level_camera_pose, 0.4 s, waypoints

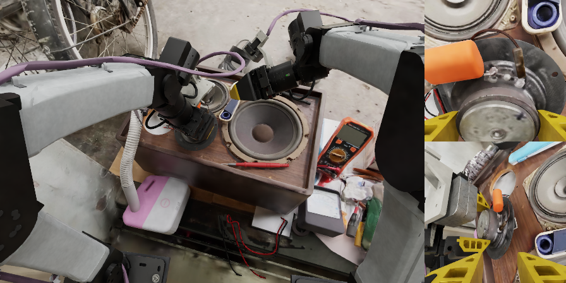R 32 443 350, -88 47 2, 39 70 59, 28. L -79 503 306, 16 96 23, 86 -2 -52, 59. Camera 565, -5 89 46, 100 6 0
R508611338412547502539570559028 L480626326516596523586498448059

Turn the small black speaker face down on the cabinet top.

R523619338441581497559545567028 L479626326501600501586500449019
